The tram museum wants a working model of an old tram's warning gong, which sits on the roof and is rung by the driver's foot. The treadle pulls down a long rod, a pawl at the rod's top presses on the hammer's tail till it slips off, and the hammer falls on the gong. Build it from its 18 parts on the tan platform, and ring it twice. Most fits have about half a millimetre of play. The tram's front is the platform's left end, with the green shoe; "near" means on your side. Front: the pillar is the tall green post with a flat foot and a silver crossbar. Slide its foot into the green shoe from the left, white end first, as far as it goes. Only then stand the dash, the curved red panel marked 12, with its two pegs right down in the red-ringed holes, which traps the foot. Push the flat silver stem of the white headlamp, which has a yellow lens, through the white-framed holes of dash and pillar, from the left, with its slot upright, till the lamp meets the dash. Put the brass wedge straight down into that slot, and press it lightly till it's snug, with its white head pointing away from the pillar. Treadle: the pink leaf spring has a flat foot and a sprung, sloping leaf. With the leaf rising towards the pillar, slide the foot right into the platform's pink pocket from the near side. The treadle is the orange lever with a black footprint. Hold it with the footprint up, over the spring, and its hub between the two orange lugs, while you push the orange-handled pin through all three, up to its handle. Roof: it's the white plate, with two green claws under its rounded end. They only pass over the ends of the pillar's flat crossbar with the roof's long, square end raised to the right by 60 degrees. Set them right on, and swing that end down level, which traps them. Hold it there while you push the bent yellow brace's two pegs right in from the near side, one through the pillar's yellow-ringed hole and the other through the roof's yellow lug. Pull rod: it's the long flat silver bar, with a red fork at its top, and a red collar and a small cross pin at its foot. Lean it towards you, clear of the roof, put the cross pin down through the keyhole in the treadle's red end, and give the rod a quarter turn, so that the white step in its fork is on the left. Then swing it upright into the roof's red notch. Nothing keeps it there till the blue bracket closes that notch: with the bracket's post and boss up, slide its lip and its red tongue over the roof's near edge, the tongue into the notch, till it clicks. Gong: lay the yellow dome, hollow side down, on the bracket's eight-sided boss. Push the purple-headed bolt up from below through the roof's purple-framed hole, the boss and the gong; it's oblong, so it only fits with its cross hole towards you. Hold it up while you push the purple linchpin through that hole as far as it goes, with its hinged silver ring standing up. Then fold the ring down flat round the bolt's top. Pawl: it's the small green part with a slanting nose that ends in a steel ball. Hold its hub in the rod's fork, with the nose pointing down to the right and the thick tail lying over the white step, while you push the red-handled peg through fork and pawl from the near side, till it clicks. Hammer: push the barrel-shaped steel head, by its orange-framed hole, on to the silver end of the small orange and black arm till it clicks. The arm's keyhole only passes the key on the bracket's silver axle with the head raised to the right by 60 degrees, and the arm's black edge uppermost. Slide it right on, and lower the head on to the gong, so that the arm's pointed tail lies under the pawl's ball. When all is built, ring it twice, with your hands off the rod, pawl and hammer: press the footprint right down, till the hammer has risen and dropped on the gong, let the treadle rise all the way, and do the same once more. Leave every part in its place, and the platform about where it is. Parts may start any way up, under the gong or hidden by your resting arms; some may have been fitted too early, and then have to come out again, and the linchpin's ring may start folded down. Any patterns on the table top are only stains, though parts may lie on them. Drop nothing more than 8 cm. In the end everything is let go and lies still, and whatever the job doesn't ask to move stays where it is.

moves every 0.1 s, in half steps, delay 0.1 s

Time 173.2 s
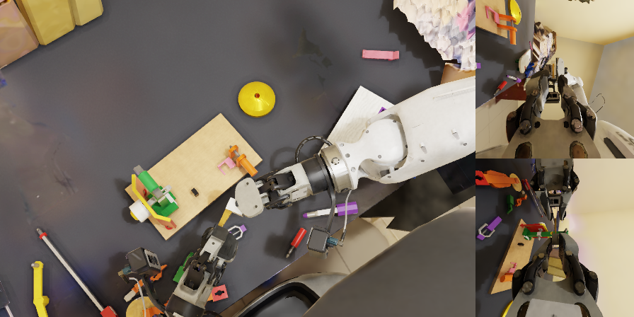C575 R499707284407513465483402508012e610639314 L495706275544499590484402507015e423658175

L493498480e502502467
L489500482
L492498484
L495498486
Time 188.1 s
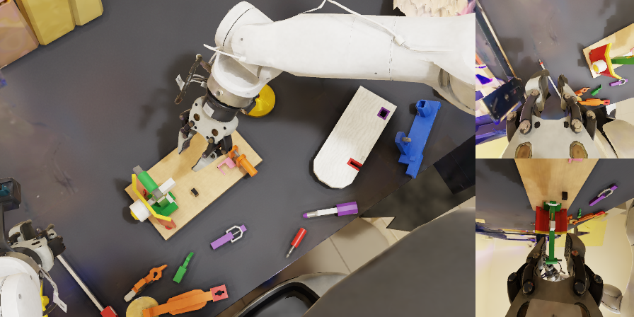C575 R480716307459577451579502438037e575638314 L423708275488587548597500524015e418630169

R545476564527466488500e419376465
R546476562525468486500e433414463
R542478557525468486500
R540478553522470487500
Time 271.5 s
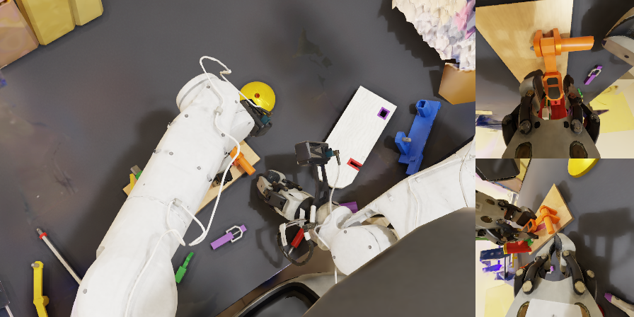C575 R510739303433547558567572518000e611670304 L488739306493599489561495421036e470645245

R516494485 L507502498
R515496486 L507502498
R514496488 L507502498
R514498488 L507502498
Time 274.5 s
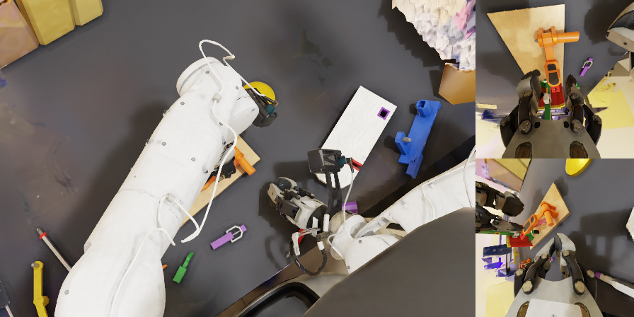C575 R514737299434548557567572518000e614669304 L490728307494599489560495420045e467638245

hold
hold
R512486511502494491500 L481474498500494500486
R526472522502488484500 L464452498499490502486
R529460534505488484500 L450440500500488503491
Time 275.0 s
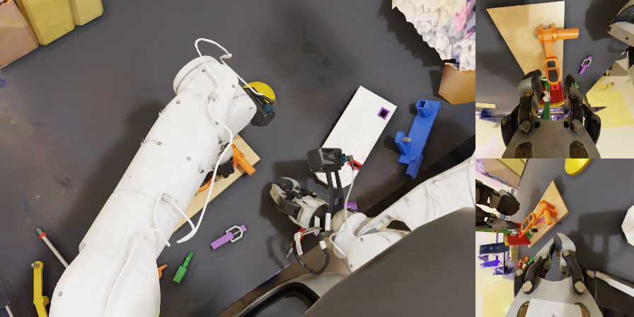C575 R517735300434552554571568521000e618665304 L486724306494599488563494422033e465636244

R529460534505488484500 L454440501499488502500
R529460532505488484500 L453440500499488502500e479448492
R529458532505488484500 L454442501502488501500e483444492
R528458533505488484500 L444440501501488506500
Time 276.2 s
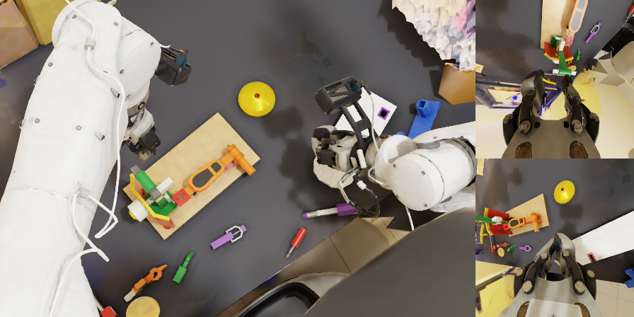C575 R533717317446574540581533549000e641641296 L459691304496598483582494443032e456613238

R505468546506490485500 L439472482499482504500
R501468548506486482500 L429482475498480506500
R498470546508488483500 L436488472498480503500
R495470546508488486500 L438496469496480505500
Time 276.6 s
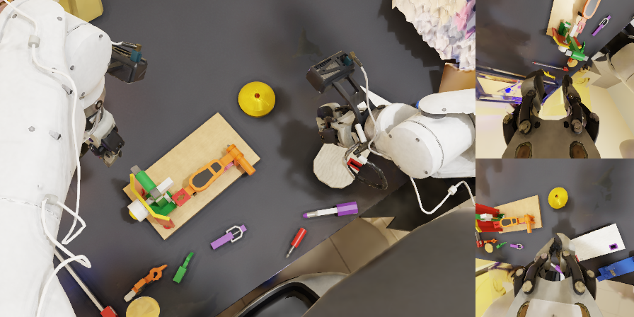C575 R535713325453580537580520557000e640639297 L447686299496598481589495455032e453608235

R498474543505486484500 L436504465496478505500
R498472546505488484500 L433508463498478503500
R501482548508486483500 L439516462498478503500e483488482
R506492552507486480500 L443524460498478503500e488488486
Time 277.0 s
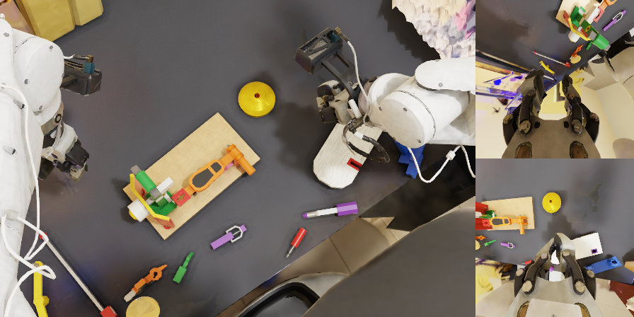C575 R535709332460585535575509565000e637636300 L436688293498598479595495469032e448607231

R509500544506488482500 L447524460496482505500
R501496526503494492500 L456536462496484502500
R498498509 L463548462496486502500
L467552460496488502500
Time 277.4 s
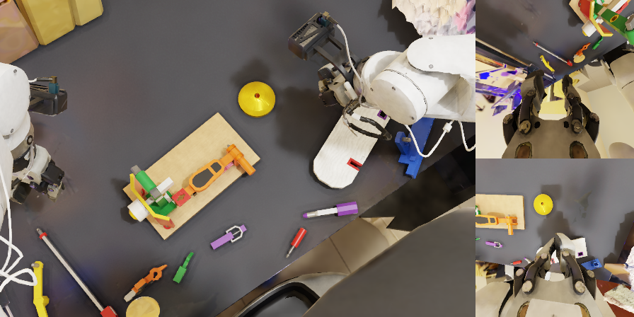C575 R537710338465587535573501569000e634634302 L427694286498597477598497480032e445606228

L472554461499488502500
L473558462499488502500e489508494
L474562458496488502500e491512498
L471560458496488502500
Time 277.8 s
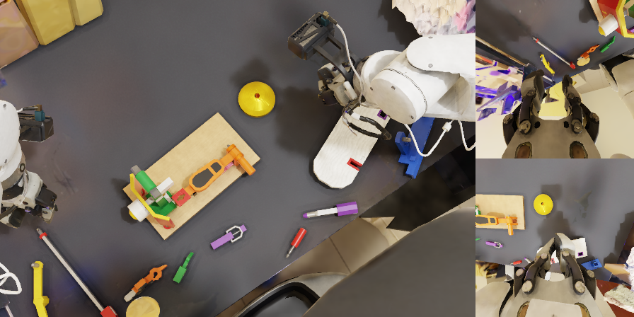C575 R537710338465587535573502569000e634634302 L421706279499597476599498489032e442609226

L474562458497488500500
L473562460496488502500
L476562459496488502500
L474562461497488500500
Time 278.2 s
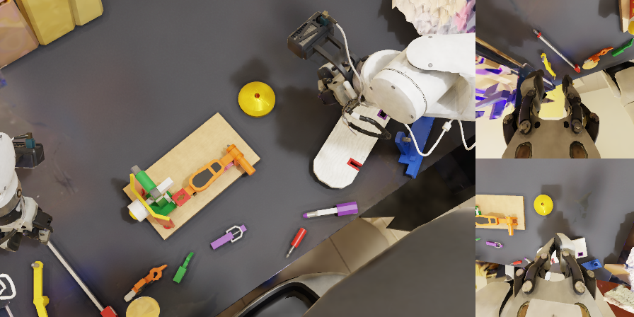C575 R537710338465587535572502569000e634634302 L416718272501597475600499498032e439614225

L474556461497488500500
L482538474499492502500
L484530481499494502500
L486528482499494502500
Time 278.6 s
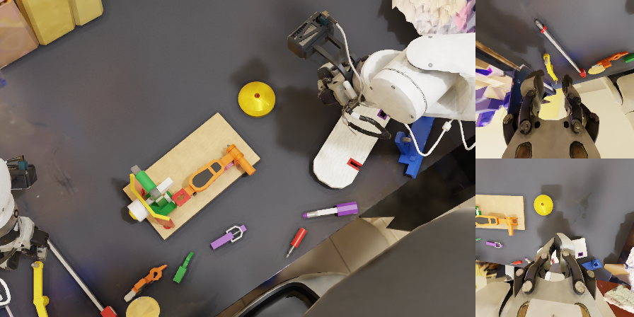C575 R537710338465587535572502569000e634634302 L413726266502597474600499504032e436619224

L486530479499494502500
L488524483
L490518487499496502500
L490514490
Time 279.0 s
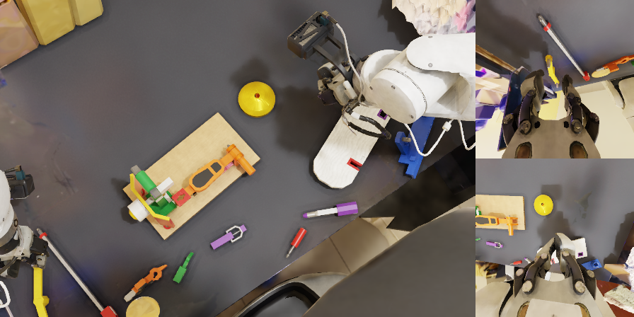C575 R537709338465587535572502569000e634634302 L411731263502596474600500507032e435621223

L492514491
L492514491500496500500
L492512491
Re499490502 L492512491
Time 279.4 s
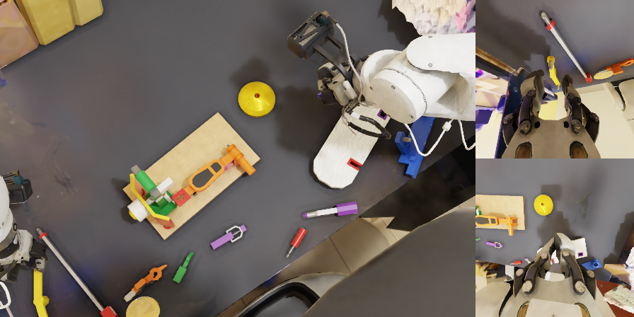C575 R537709338465587535572502569000e634634302 L410734262503596474600500509032e435623223

Re499490502 L495508494
L496504495
L497502498
L497502498
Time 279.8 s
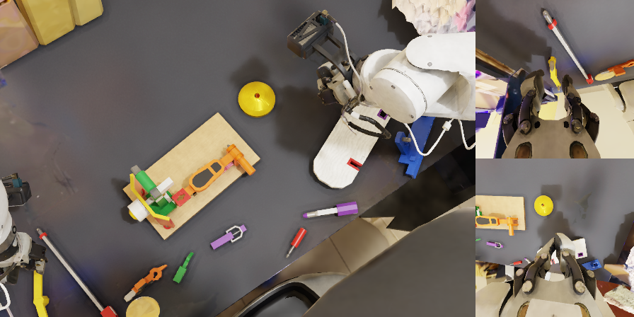C575 R536709338465587535572502569000e634633302 L410734262503596474600500509032e435624223

L497502498
L497500498
hold
hold
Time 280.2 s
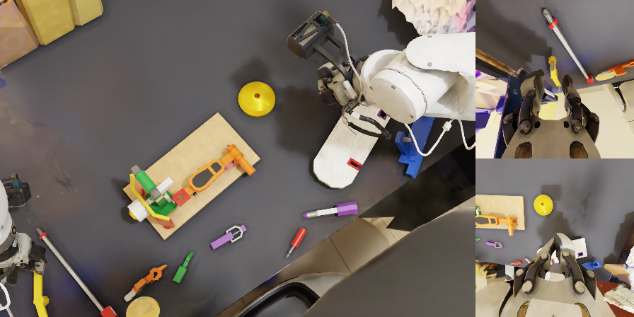C575 R537709338465587535572502569000e634633302 L409735261503596474600500509032e435624223

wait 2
L500506497500498500493
L500512497500498500493
L499516494500498500495
L501516496
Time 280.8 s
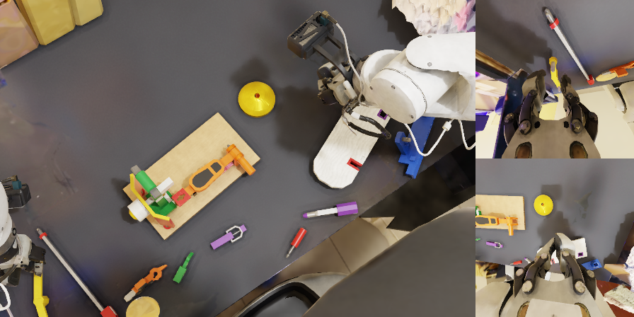C575 R537709338465587535572502569000e634633302 L409736261503596474600500510026e435625223

L501516496
L499516494
L498514496
L501514496
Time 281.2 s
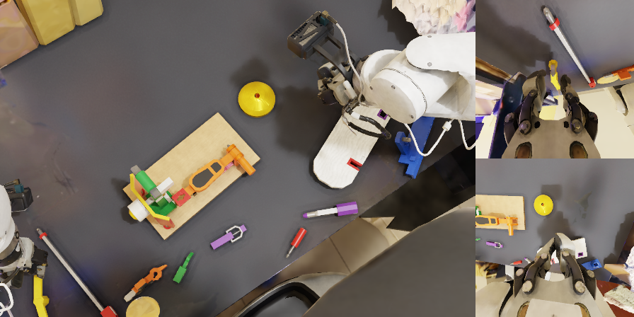C575 R537709338465587535572502569000e634633302 L409739260503596474599500510025e434627223

L501516496
L501516496
L501516496
L501516498
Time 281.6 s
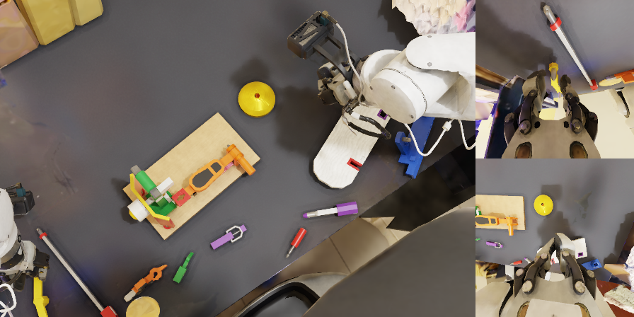C575 R537709338465587535572502569000e634633302 L409742259503597474599500510025e434628223

L502516497
L502516497
L501514496
L501510498
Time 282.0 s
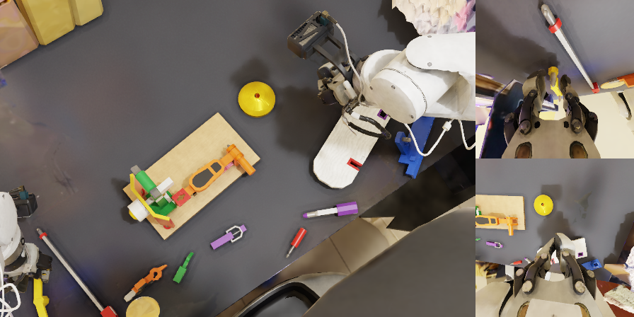C575 R537709338465587535572502569000e634633302 L409745258503597474599500510025e434630223

L500504500
hold
hold
hold
L502500501500500500474
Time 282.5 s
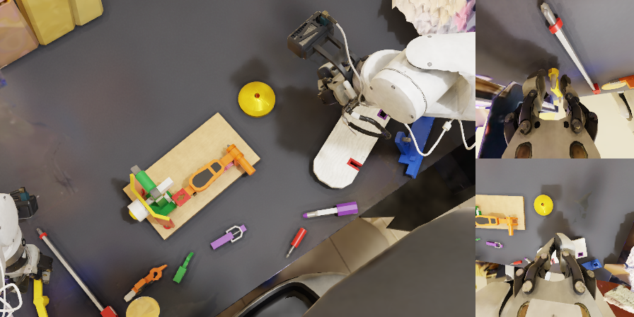C575 R537709338465587535572502569000e634633302 L409745258503596474599500510025e435631223

L502500501500500500474
L502500501500500500486
L500500500500500500486
L500500500500500500486
L500478500
L500456500
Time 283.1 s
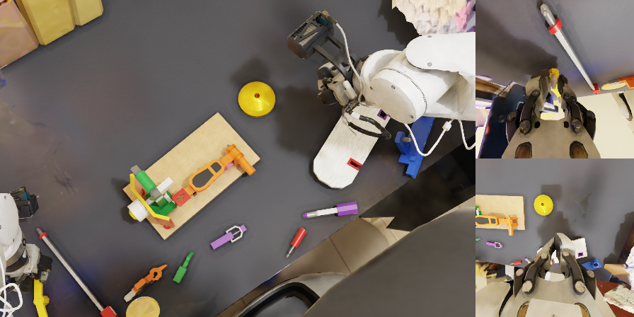C575 R537709338465587535572502569000e634633302 L410744258503596474599500510014e434629223

L497442500
L497440500
L498464499
L500486500
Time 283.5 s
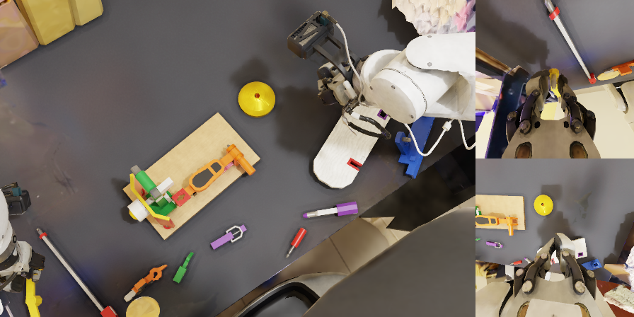C575 R537709338465587535572502569000e634633302 L409734259502597474599500510014e434622221

hold
hold
hold
R496502489492502507531 L526488505508502493490
R490502477483504512531 L554478511515504486490
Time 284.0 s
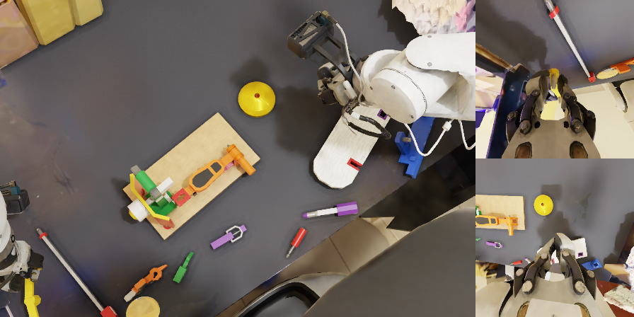C575 R536709337463587533572504569008e634633302 L411734258504597476600498510014e433619220

R492502474480506513523 L569470514516506485490
R492502477482508514506 L569468514516508485490
R492504477481508516500 L569468514518510483490
R492504474479506514500 L569470514518508483490e481478458
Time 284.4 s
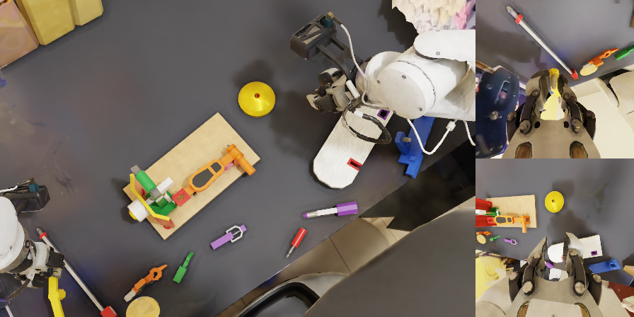C575 R533710331455586522574522564031e636635300 L425728261514598487599486504014e431612214

R491504476479506514500 L572470514516508485490e480484457
R491504476481508516500 L574470515518508483490
R492504477482508514500 L572468517518508483490
R492504474480506513500 L569470514518508483490
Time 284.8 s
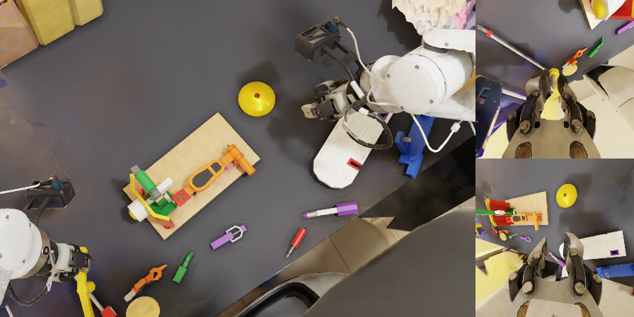C575 R531710326446584512573539556031e639636298 L439723263525597497597475497014e428608207

R492504474479506514500 L571470515518508483490
R492504477481506516500 L569470514518508483490
R492506477479508514500 L571468515519508484490e487502468
R492506474479508514500 L570470517519508484490e484508468
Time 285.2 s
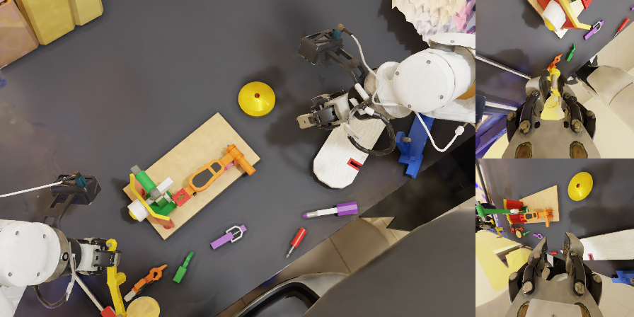C575 R528710320437578503570555546031e640637297 L453717266535593508593466488014e426607201

R494506475480506513500 L565472516518508483490
R493508472479506514500 L564474518519510482490
R492506471477508518500 L566474522520510480490
R495508476480506513500 L552480517516506485490
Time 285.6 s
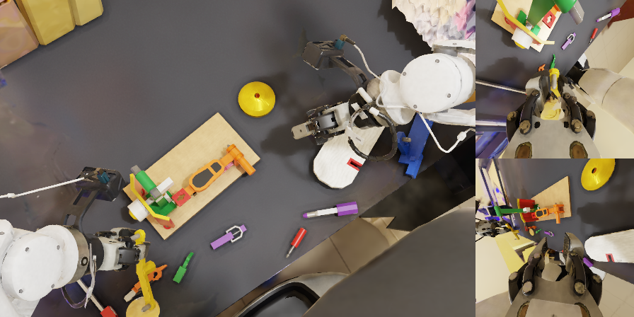C575 R525710314428569494564569534031e641638296 L466711270548586518587456477014e424609197

R495508474479506512500 L550480520516508485490
R490506467475508516500 L558476526520510480490
R495508476482506511500 L543482520516508485490e492526494
R497510478482506511500 L544484518516508485490e489530494
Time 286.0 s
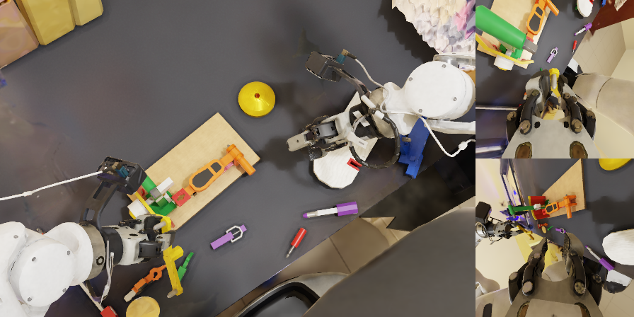C575 R523710309421561488558579521031e642639295 L475707274558578525580451467014e423612197

R490506470475508516500 L557478528520508480490
R496510475482506511500 L546482519515506484490
R494510475482506511500 L546486519516508485490
R488506469475508516500 L558482526522510481490
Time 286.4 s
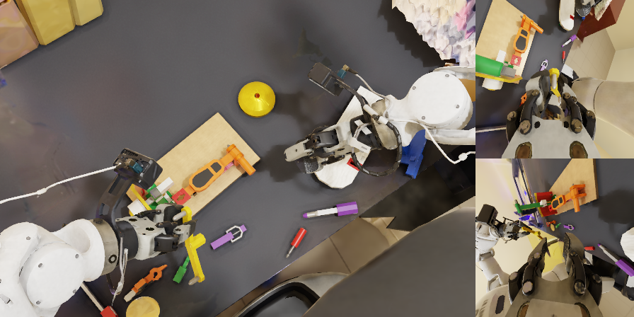C575 R521710304414549484548587507031e642640295 L485703279568567531572446456014e422616198

R495510474482504511500 L546486519514508485490
R496510475483504510500 L546498519514508485490
R489506472478506516500 L558504529519508482490e502552524
R493510472480504513500 L556508519514508485490e502550521
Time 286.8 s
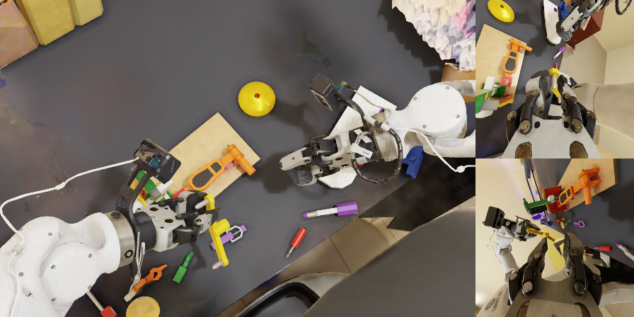C575 R518709299408536481538592491031e640642297 L495702284577554534563445445014e422621201

R493512470478506513500 L527502508506504492490
R488506463471508518500 L506498505
R489512454468506519500 L500498503
R488514456468506519500
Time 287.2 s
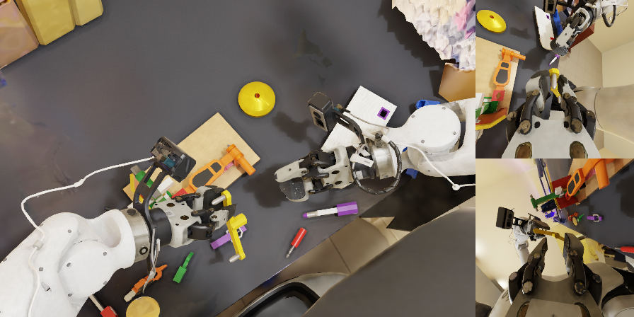C575 R515709293404519481524593473031e636645300 L498703285579551534560444443014e423626203

R488514459472506517500
R490512463478504513500
R493510470482504511500
R497508480488502506500
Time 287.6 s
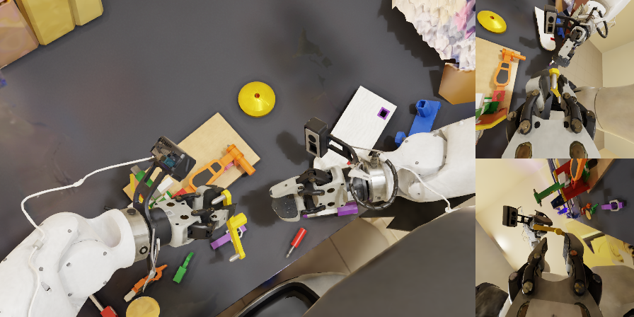C575 R513710287401504484511590457031e630650303 L498702285579550534560444443014e423626203

R498506483491500506500
R497502488490502507500
R496504485490502507500
R496504485490502507500
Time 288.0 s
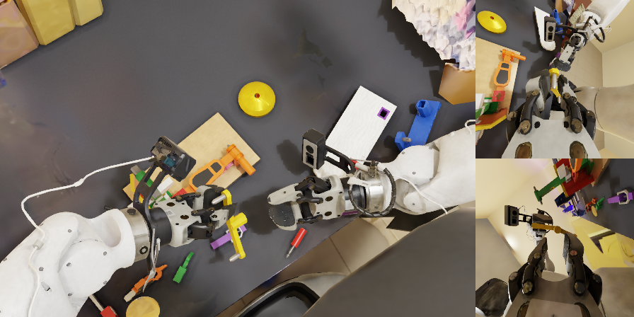C575 R512711284401499485506587451031e627653304 L499702285579550534560444443014e423626203

R495504484490502507500
R496504485491502506500
R497504490495500504500
R501502496
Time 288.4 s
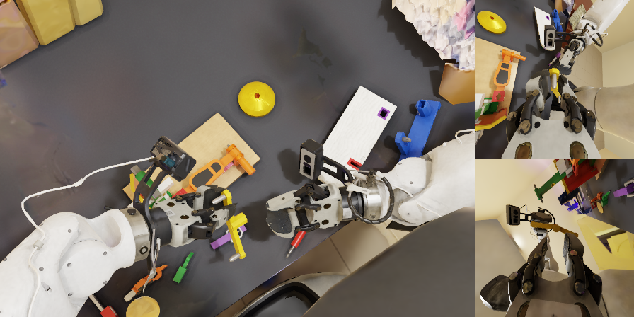C575 R512711282401494487502584446031e625656304 L499702285579550534560444443014e423626203

Re508504493
hold
hold
hold
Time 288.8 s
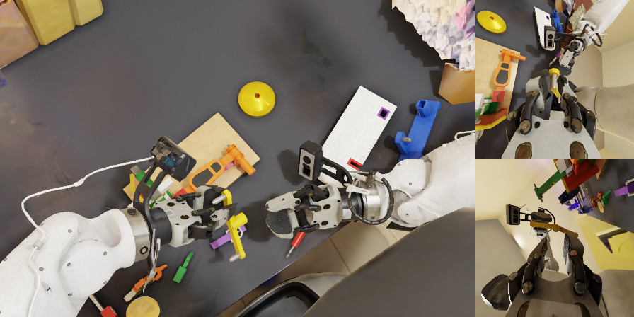C575 R512711282401493487502584446031e625657304 L499702285579550534560444443014e423626203

hold
hold
R480500497501502498500
R465500494
R464494491
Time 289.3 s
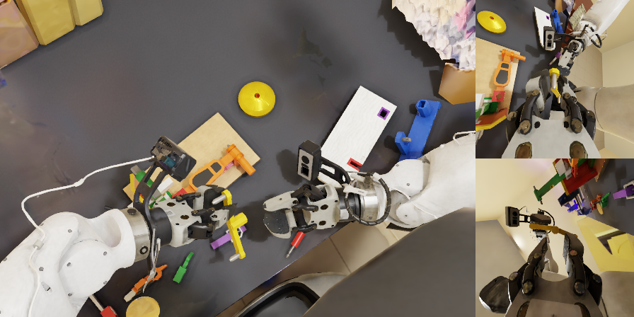C575 R508711281401494488502584446031e624658304 L499702285579550534560444443014e423626203

R472496494500502500500
R475498496e494518495
R476496495e498520493
R482498497
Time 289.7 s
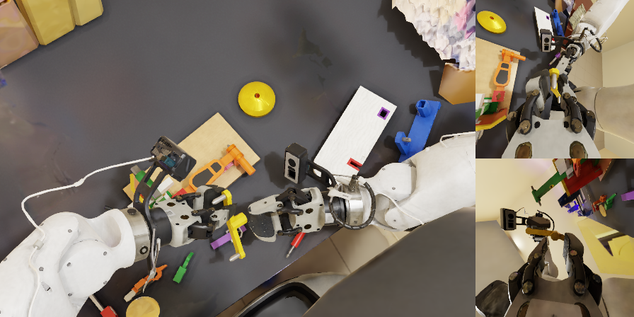C575 R503711280401494488502584446031e621660305 L499702285579550534560444443014e423626203

R487500498
R488500496
R487500498
R486500499
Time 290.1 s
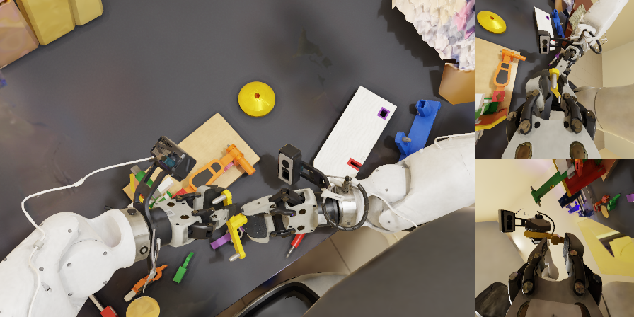C575 R501711280401494488502584446031e620662305 L499702285579550534560444443014e423626203

R487500500e500514493
R493500500502502501469e503512492
R499502502500502500469
R500502500500500500482
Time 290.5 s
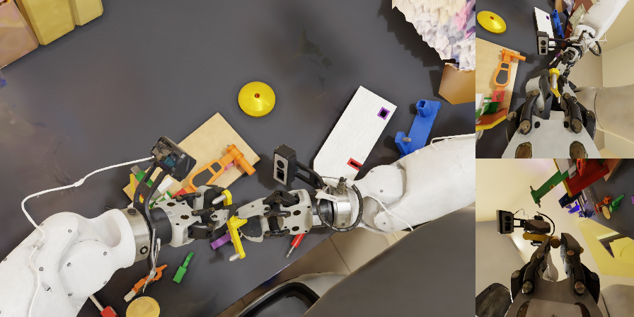C575 R499710280401494489501584446019e620663304 L499702285580550534560444443014e423626203

R500502500500500500482
R500502500500500500482
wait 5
L499500502500500500514
L499500502500500500512
L499500502500500500510
hold
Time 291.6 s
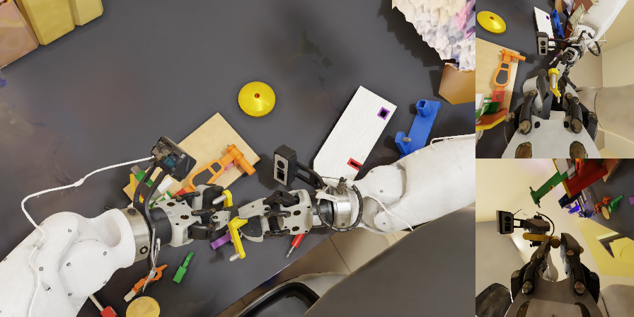C575 R499711280401494489501584446019e620664304 L499702285580550534560444443025e423626203

hold
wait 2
L483490492
L469480484
L464480485
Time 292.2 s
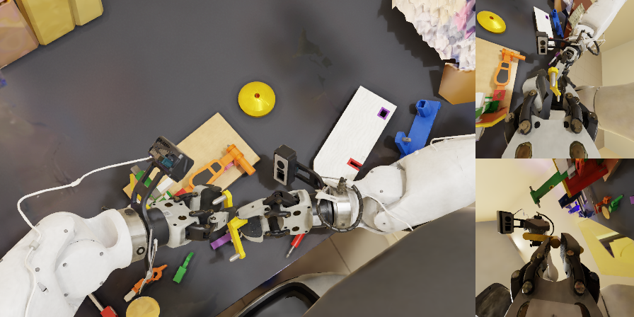C575 R499711280401494489501584446019e620664304 L496700284580550534560444442025e422625201

L479490492
L470484487
L454472478
L464480488
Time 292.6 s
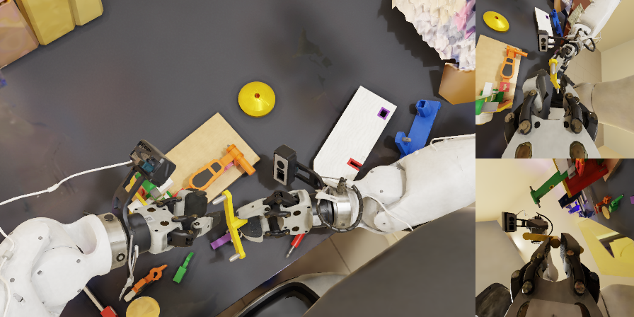C575 R499711280401494489501584446019e620663304 L489696281580550533559444442025e421623196

L488494496e495504484
Le498508493
hold
hold
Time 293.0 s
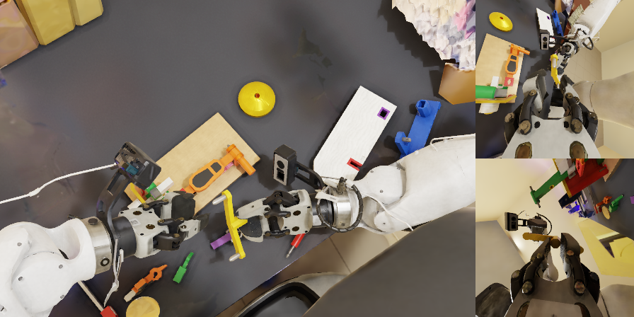C575 R499711280401494489501584446019e619664304 L488695280580550534560444443025e420623192

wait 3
R488496473513494502490 L470506497497488510500
R474492445526490505490 L441512496494476518500
R478490453519490504490 L452506494495482514500
R479490454521490506490 L452508494495484514500
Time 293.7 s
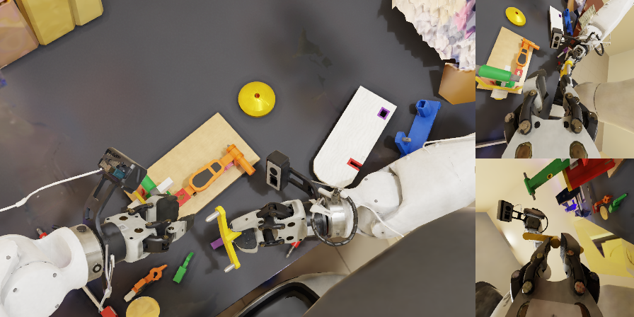C575 R496709272402493483501590457019e616665305 L480697280571558541570448451025e419621187

R474492445529488504490 L439512495494478518500
R478490453519490504490e487516498 L452508497496484515500
R478490456519490504490e485516496 L455506494496484515500
R474494445528490506490 L438510493494476518500e497504460
